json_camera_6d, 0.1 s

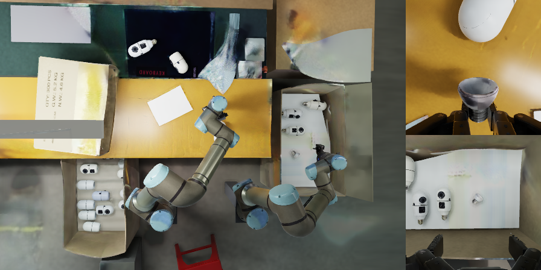R 648 125 2126, -9 -4 100, -1 100 4, 87. L 54 -162 2043, -8 -4 100, -91 40 -6, 26. Camera 2660, 8 4 -100
{"right": {"position": [0.648, 0.125, 2.126], "rotation": [0.996, 0.004, 0.087, -0.008, 0.999, 0.040], "gripper": 0.087}, "left": {"position": [0.054, -0.162, 2.043], "rotation": [0.399, 0.914, 0.068, -0.913, 0.403, -0.063], "gripper": 0.026}}

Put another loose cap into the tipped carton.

{"right": {"position": [0.648, 0.125, 2.126], "rotation": [0.996, 0.004, 0.086, -0.007, 0.999, 0.040], "gripper": 0.088}, "left": {"position": [-0.012, -0.157, 2.007], "rotation": [0.455, 0.885, 0.097, -0.880, 0.463, -0.108], "gripper": 0.000}}
